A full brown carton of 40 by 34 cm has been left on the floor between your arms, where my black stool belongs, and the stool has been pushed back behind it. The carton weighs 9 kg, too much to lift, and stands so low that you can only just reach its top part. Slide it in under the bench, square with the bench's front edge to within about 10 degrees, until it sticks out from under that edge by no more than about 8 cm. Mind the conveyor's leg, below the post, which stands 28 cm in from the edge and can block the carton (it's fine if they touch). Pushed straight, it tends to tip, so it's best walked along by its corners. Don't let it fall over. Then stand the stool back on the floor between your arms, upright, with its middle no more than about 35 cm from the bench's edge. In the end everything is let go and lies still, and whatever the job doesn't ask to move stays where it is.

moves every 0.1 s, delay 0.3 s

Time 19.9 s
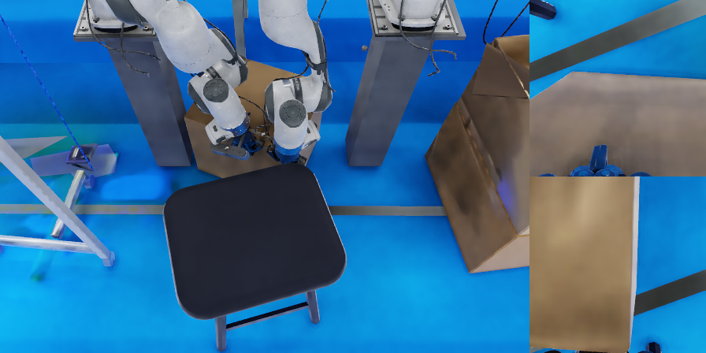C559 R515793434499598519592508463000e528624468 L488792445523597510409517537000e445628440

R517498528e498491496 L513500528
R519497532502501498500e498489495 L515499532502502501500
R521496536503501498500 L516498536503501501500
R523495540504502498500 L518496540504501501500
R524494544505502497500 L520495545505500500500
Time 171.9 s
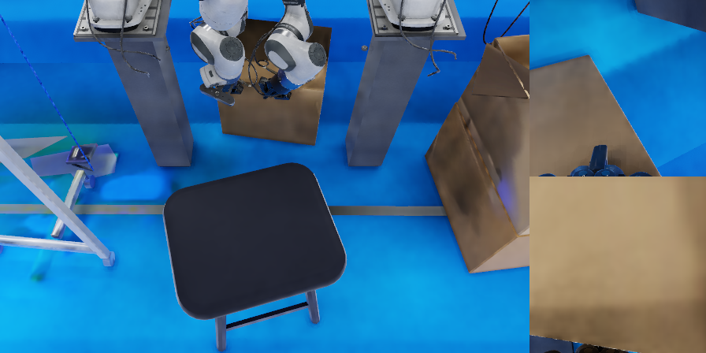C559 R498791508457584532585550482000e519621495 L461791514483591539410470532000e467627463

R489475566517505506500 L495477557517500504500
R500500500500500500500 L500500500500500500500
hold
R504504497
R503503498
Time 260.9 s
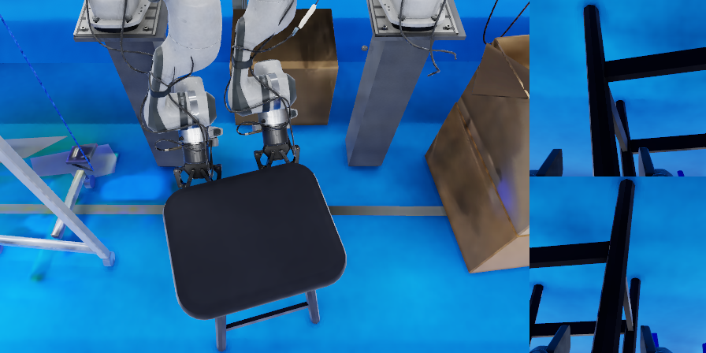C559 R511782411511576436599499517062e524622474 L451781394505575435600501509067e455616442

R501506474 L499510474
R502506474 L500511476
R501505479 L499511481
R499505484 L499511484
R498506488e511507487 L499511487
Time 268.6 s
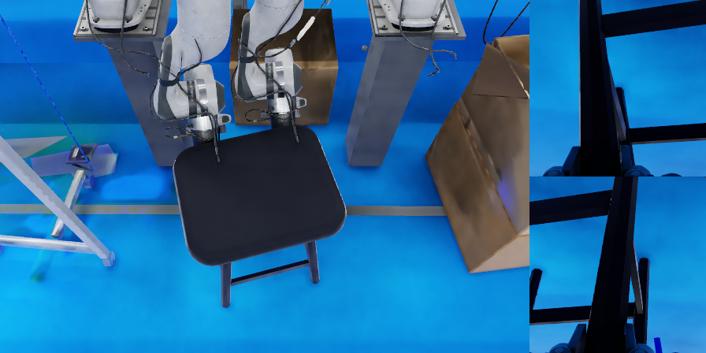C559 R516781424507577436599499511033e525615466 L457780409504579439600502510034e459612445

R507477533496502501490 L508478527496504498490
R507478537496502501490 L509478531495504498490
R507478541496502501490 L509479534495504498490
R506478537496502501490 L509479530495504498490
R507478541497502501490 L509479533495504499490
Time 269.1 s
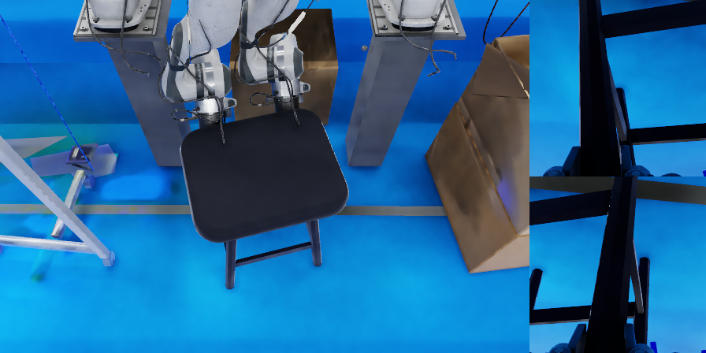C559 R519781439507577436600499510033e522614472 L460780423503580439600502509034e464611449

R507478543497502501490 L510479534495504498490
R506479539497502501490 L509480529495504498490
R506479542496502501490 L509481531495503498490
R506480544496502501490 L510481532494503498490
R505480540496502501490 L509482528494503498490
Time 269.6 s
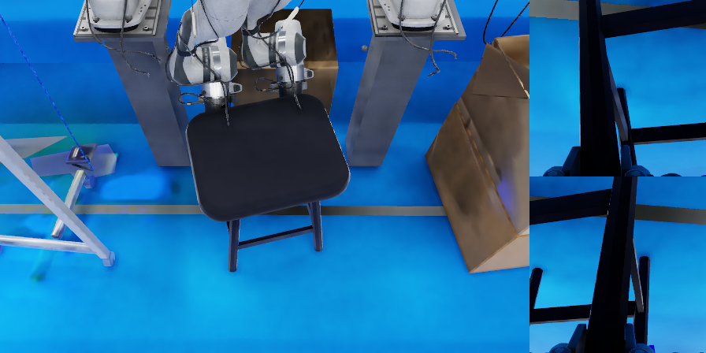C559 R522780453506577436600499508033e520613478 L463779439502580440600502506034e468611454

R504481543497502501490 L507483530494503498490
R502482545497502501490 L505484532494503498490e518494529
R500483538496502501490e492489533 L503484526494503498490e517494527
R498483540496503501490e492490537 L501485530494503498490
R497484543496504501490 L500486533494503498490
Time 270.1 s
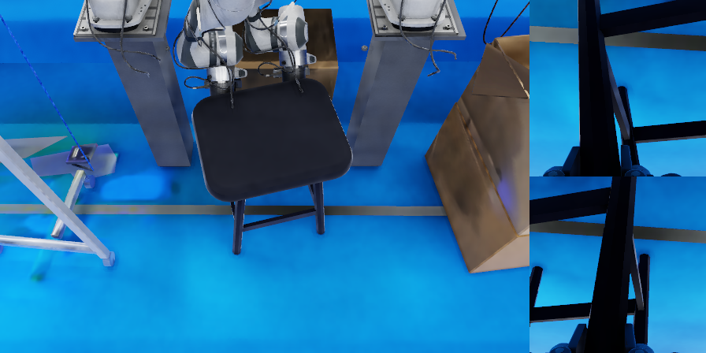C559 R525779469506577436600499508033e518613485 L466778453501580440600503505034e471612460

R496484535496504501490 L499486525494503498490
R496485536496504502490 L498487527495503498490
R495486536495504502490 L497488528495503498490
R495488536495503502490 L497490529495504498490e513499531
R494489535495503502490e498497537 L496491528495504498490e513500534
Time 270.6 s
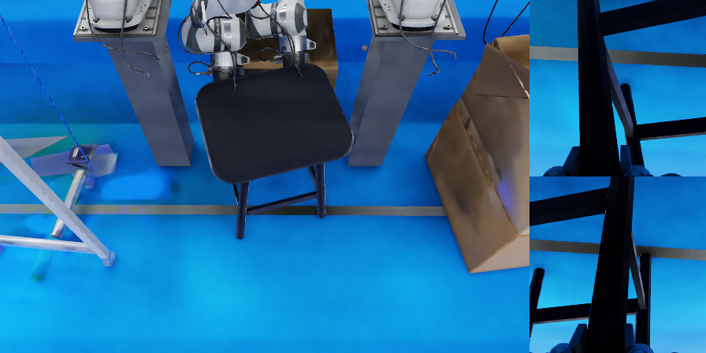C559 R525778484507577437600498508033e517613494 L467778467500580440600503504034e475613467

R494490526495503502490e499496535 L496492519494503498490
R495492521495503502490 L497494515494503498490
R495494517495503502490 L497496511495503498490
R495494514496503502490 L497496508495503498490
R495495512496503501490 L497497505495503498490e507501524
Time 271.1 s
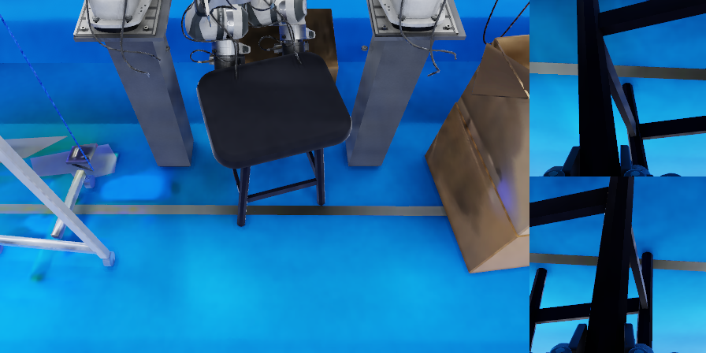C559 R525778496506577437600498508033e517614501 L467778479499580439600503502034e478615474

R495496511496502501490e501499524 L497498504495503498490e507500526
R495496511496502501490e502499525 L497499504495502498490
R495496510497502501490 L498498503496502498490
R496498508497502502490 L498500501497502498490
R496499506497502502490 L498501498497502498490e505500523
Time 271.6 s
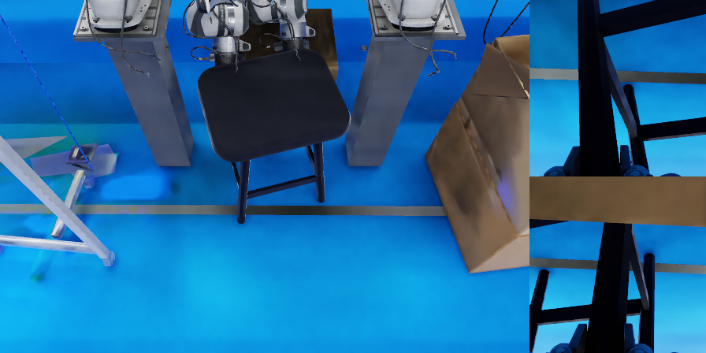C559 R525780500505576436600499506032e517616506 L466779484499579438600503502034e479617479

R496499504498502501490 L499502497497502498490e505499524
R497498503498501501490 L499501496497502498490
R497497502e501497518 L500499494497502498490
R498496500e501496516 L500498493497502498490
R498496500 L500498492497502498490
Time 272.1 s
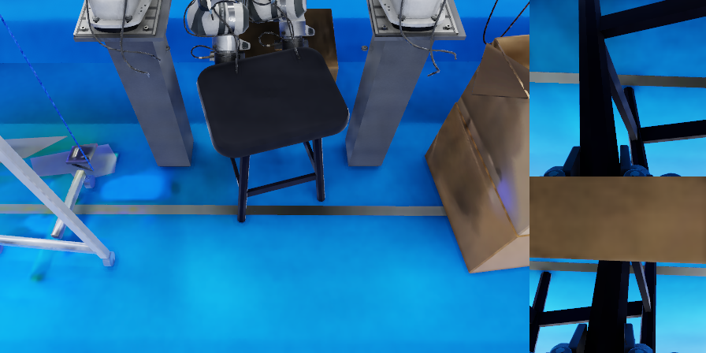C559 R525781503504576435600499506032e518618510 L466781486499579438600503502034e479618483

R498495499 L500497492497502498490
R498495499 L500497491497503498490
R498494499 L500497491497502498490
R498494498 L500497491497502499490
R498494498 L500497491
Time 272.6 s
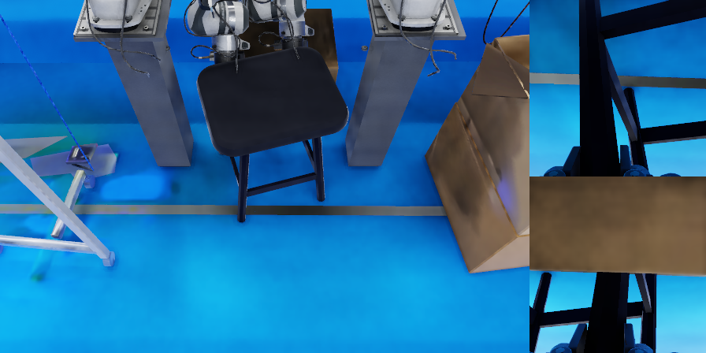C559 R524782504504576435600499505032e519618512 L466781487499578438600503502034e480618486

R498494498 L500497491
R498494498 L500497491
R498495499 L500497491
R498495499 L500497492
R498495499499501501540 L500497492499501499540
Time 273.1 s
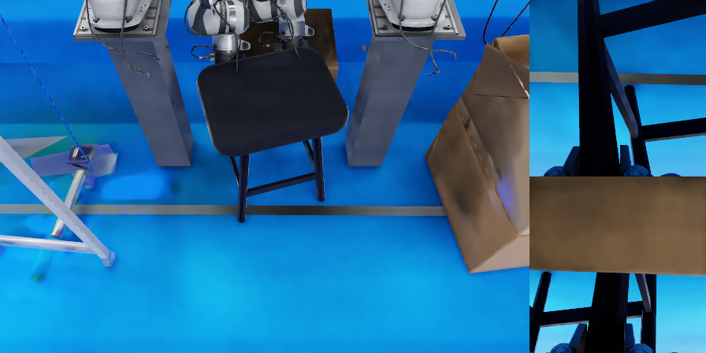C559 R524782504505575435600499506032e519618514 L466781487499577437600502501034e480618488

R498495499499501501540 L500497492499501499540
R498495499499501501540 L500497492499500499540
R501499500500502500540 L500497496500499501540
R506505499500501498539 L500497502501498501537
R509508497501500498530 L499497505501498502527
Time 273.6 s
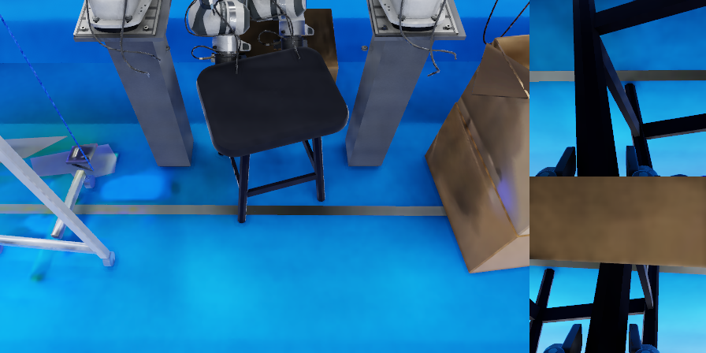C559 R523780503503575433600501506045e518617514 L466781485499577436600500498048e480618488

R507509497501500498521 L499497505501498502518
R505510499501500498512 L499497505501498502508
R503509501 L499497505
R501508502 L500497504
R498507502 L500497504
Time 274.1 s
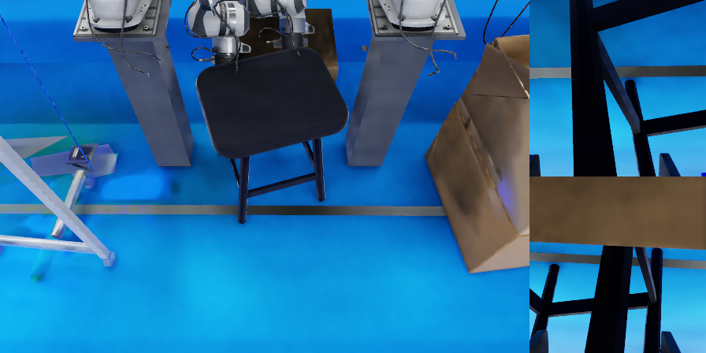C559 R523778503502574432600501504088e518615516 L466781483499576435600500498090e480618488

R497505503 L500497502
R498503503 L499498501
R499502503
R500501503 L498500499
R501500502 L498500499
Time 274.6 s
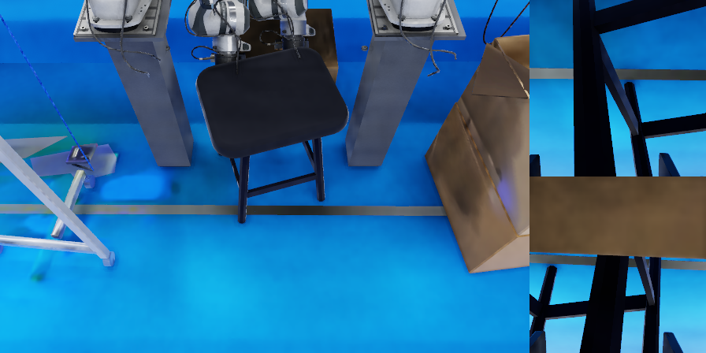C559 R524780503502574433600501504089e519617515 L466780485499577436600501500089e480618488

R504502510503497499500 L496506512504499500500
R506504517505494499500 L494510523508497501500
R506504515505493499500 L493510523509498501500
R507504516505492499500 L492512524510498501500
R509504515504492499500e501500506 L492513523511499500500
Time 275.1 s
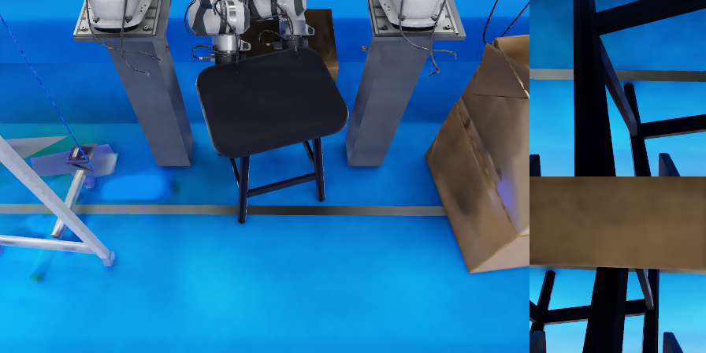C559 R524781505504576435600500505089e519617514 L466780486500578437600502501089e481617488

R510503516503492500500e501499510 L492513523511500500500
R509502514502493500500 L492512520510501500500e500504505
R507501512501495501500 L493512518509501500500e500504508
R506501510500495501500 L494511515507501500500
R506500509500495501500 L496510511506500499500
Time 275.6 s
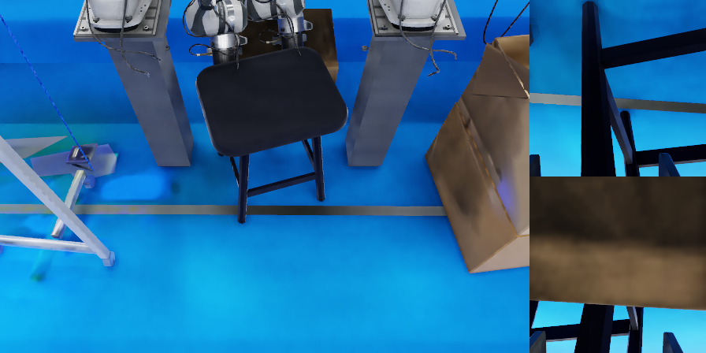C559 R526783511509580441599498513089e518617512 L465783494501585447600503506089e480617487

R506500509500495501500e502498519 L497510510505500498500
R506500508500495502500e502497520 L497510509505500498500e502504516
R505500507499496502500 L496510509505500499500e502504518
R502499503498497502500 L497509506503500499500
R501498501497498502500 L500508504
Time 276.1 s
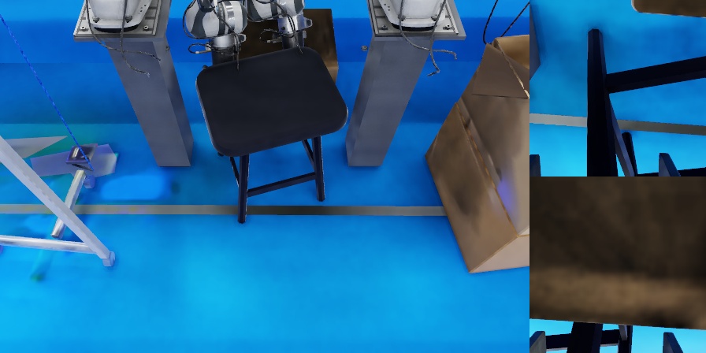C559 R528784515513582445598496517089e518618513 L463784499500589454600503507089e480617487

R500498498497498502500 L502508503
R500498497497498502500 L502508501
R500498497497498502500 L501508500
R500498497497498502500 L501507500
R500498498498499502500 L500506501
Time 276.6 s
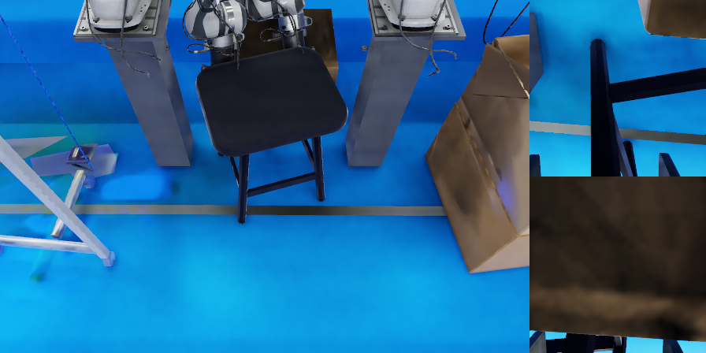C559 R529784517514583446598496518089e519618515 L462785501500590457600503508089e481617489

R499498499 L499505502
R499498500 L498504501
R499497499 L497504500
R499497499 L497502500
R499497499 L498501500
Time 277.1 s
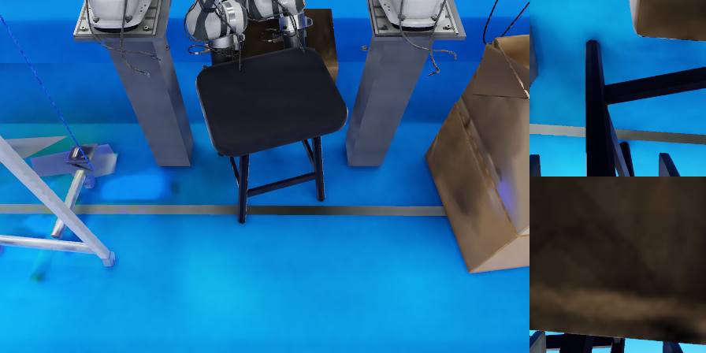C559 R529784517513582444598498520089e519618517 L463786501502590457600501507089e481617492

R500497499
R501498500
R503498500
R503498499
R503498499
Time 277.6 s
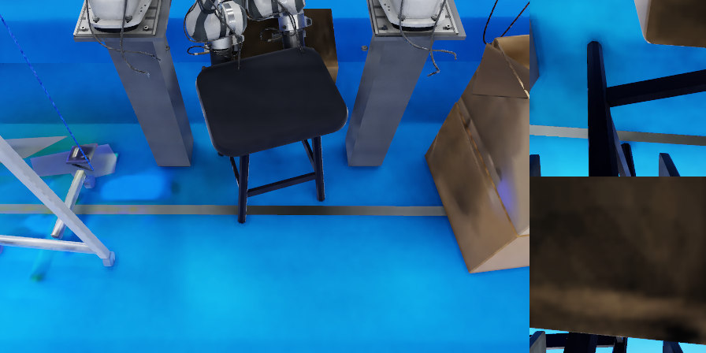C559 R528784517512582444598499520089e519617518 L462787502502590457600502507089e481618492

R502499500
hold
hold
hold
hold
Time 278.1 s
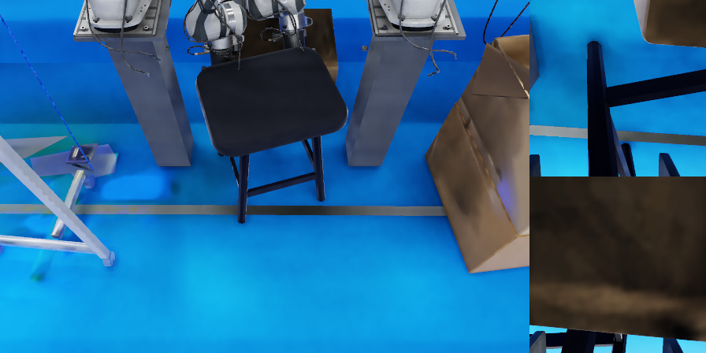C559 R529784517512582444598498519089e519617518 L463787502502590457600502507089e481618492

hold
hold
hold
hold
hold
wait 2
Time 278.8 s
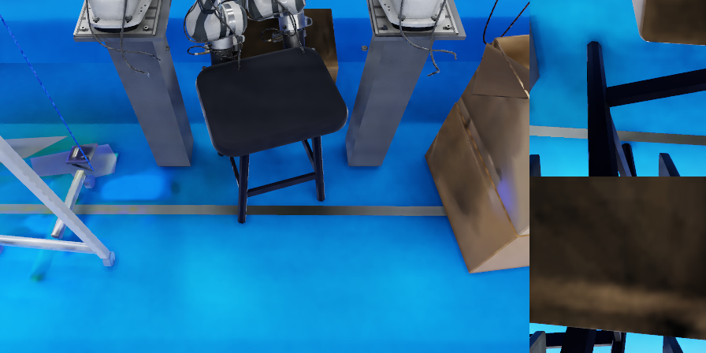C559 R529784516513582444598498520089e519617517 L463787501501590457600502506089e481618492

hold
hold
hold
hold
hold
hold
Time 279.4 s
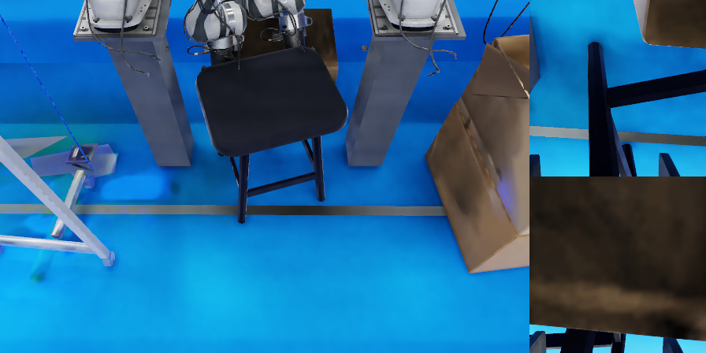C559 R529784517513582444598498520089e519617517 L462787502501591458600502507089e481618492

hold
hold
hold
hold
hold
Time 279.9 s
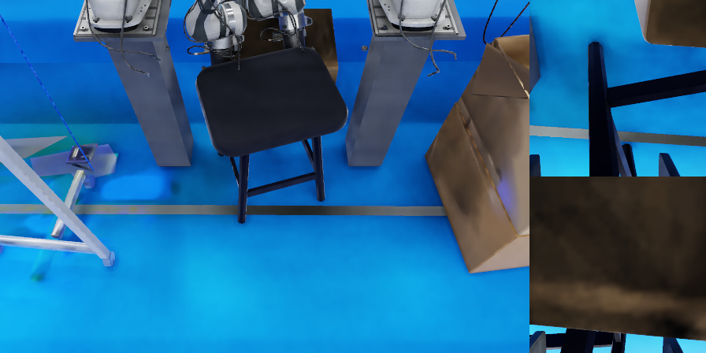C559 R529784517513582444598498520089e519617517 L462787502501591458600502507089e481618492

hold
hold
hold
hold
hold
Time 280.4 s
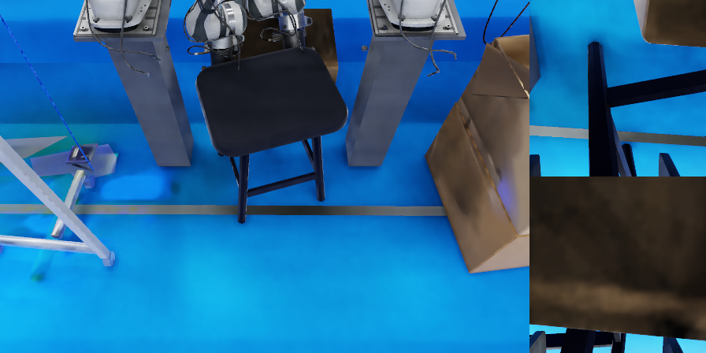C559 R529784517513582444598498520089e519617517 L462787502501591458600502507089e481618492

done
